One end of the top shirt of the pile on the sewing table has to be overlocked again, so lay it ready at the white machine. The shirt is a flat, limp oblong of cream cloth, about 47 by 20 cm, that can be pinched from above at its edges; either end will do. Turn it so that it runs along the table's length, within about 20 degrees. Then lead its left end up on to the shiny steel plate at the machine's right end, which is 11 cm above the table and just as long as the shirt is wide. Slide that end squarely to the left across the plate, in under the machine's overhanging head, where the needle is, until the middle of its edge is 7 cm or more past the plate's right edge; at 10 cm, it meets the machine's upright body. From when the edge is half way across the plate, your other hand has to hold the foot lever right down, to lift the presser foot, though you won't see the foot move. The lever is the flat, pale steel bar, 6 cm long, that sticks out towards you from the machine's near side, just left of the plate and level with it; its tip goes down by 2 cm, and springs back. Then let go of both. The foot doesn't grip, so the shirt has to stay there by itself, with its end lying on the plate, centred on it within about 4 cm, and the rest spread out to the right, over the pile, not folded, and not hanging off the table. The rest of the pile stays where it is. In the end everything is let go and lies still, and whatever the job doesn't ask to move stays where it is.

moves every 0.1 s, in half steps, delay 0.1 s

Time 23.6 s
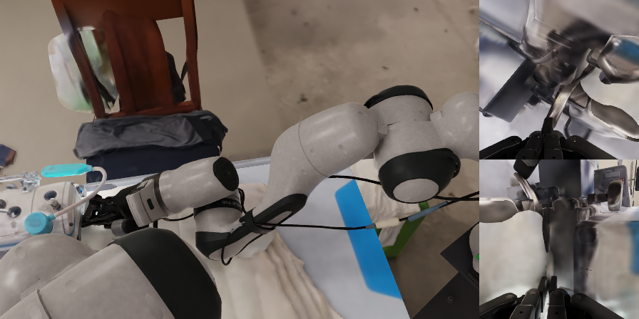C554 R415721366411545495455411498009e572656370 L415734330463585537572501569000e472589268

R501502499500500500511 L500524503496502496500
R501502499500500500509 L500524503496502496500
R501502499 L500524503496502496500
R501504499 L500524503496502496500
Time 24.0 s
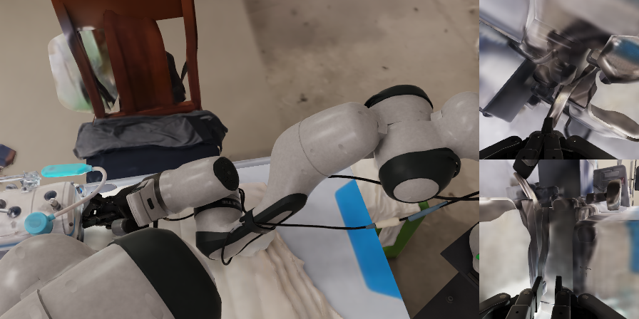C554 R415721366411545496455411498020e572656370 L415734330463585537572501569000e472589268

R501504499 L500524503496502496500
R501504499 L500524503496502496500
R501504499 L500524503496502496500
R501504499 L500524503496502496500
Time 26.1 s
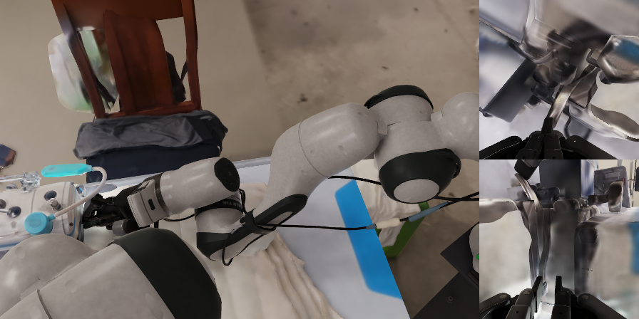C554 R416721366411545495455411498020e572655369 L415734330463585537572501569000e472589268

R548486503 L500524503496502496500
R568480503 L499500501496502496500
R585478504 L500476500496502496500
R599474504500500492500 L500452497496502496500
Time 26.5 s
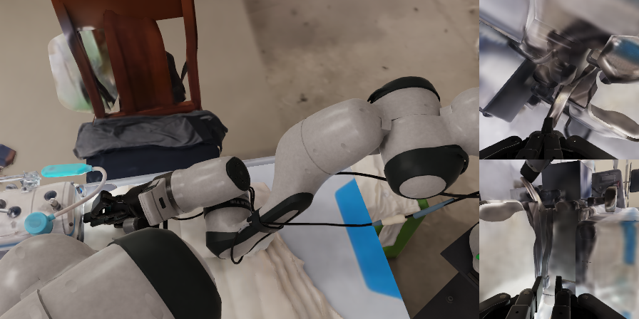C554 R421719366410543495457410498020e573649369 L415733330463585537572501569000e473589267

R607472501500500489500 L503430494496502496500
R613464501500500477517 L511412486
R616460501500500466517 L520406475
R603460497500500466514 L526420466
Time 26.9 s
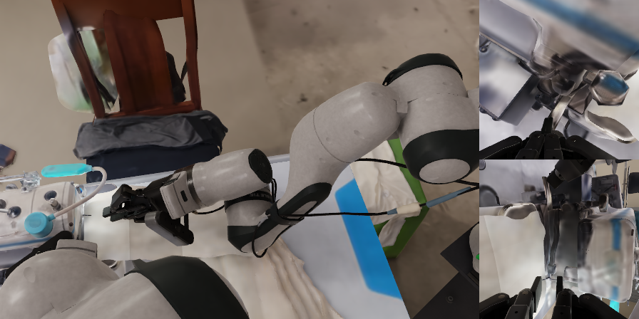C554 R432715368411546496454411498027e578635368 L415725330464586537572500569000e481586259

R608460495502498462518 L531418458
R609462494502498462513 L534416452
R606468494502496462512 L533418451
R586476494503496469500 L526434455
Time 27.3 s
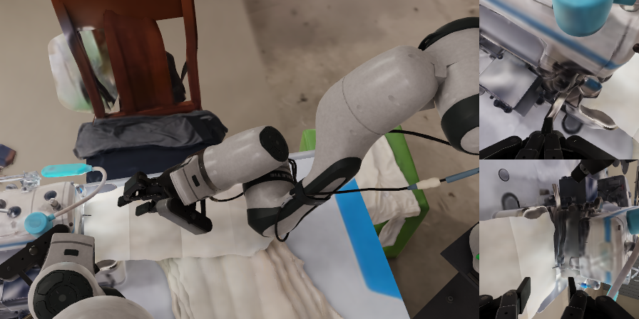C554 R444709369419558497442419499049e587619369 L418715327466586537572499569000e494585245

R561486493502496479500 L526444455
R540496492503496486500 L526458455496506501500
R523506489503496492500 L523466458496506501500
R514508489501496493500 L517470463496506501500
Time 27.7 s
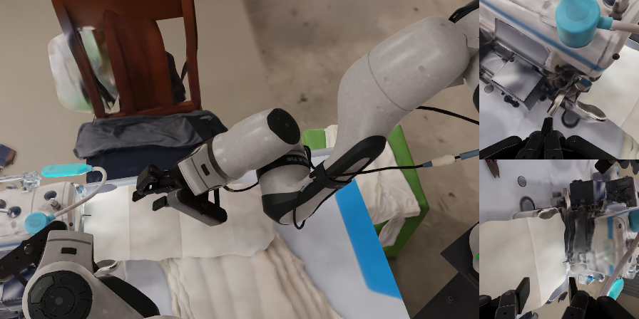C554 R452706369424565497435424499050e594610371 L421706324465586538572498570000e510587236

R510506490503496494500 L514474469493504501500
R507502490503496494500 L514478472493504501500
R504498493501496496500 L513482473494504500500
R503496497 L512484475494504500500
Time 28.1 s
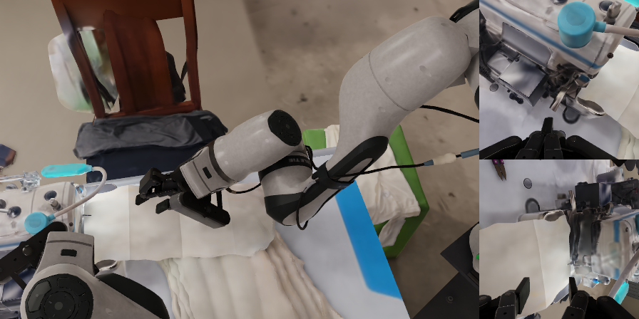C554 R453707368425566497434425498050e594610371 L422702321465586538572499569000e522591234

R501496501 L512486475494504500500
R500498503 L510490476494504500500
L509496480494504500500
L507500482494504500500
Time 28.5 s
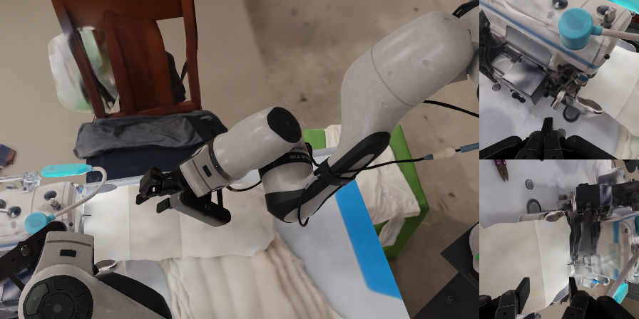C554 R453706368426567496433426497050e595609372 L423699320465585538572499569000e528595233

L507504485493504499500
L506506486494504497500
L506506486494504497500
L504504490
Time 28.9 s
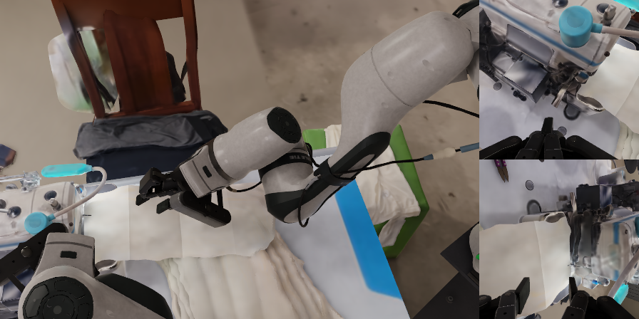C554 R453706368426567496433426497050e595609372 L423699319465586537573500569000e531596233

L503502494
hold
hold
hold
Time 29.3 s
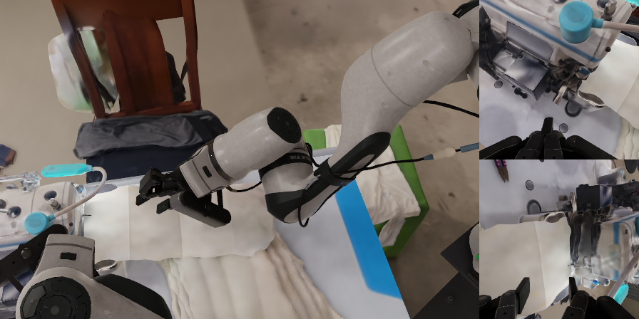C554 R454706368426567496433426497050e595609372 L424699318466587537573500568000e532597233

hold
hold
hold
hold
